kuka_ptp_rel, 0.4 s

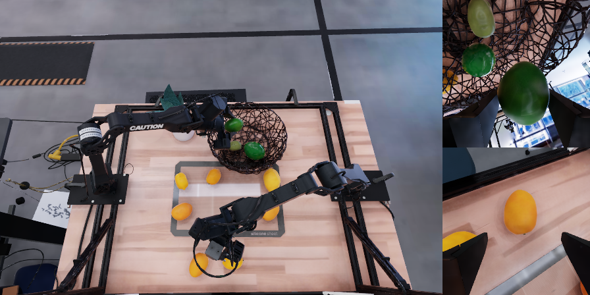R joints 21 134 112 -35 -14 -40, -237 69 97, -40 41 -82, 48 85 19, 79. L joints 20 107 81 -17 -2 -154, 185 -25 180, 30 -68 -67, 93 6 35, 51. Camera -292 23 1014, 42 0 -91, -1 -100 -1

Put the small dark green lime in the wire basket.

R: GRIP(79.8)
L: PTP_REL {A1 0.68, A2 23.82, A3 26.61, A4 -19.62, A5 -3.22, A6 -10.91}
L: GRIP(10.9)
